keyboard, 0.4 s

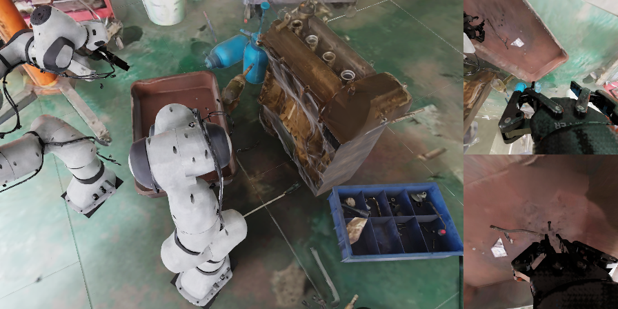R -184 1141 643, -9 100 1, -8 0 -100, 24. L -433 813 889, 28 88 39, -83 2 55, 88. Camera 1198, 0 86 51, 100 0 0

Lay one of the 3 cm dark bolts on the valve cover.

R> d14 f21 q2 x1
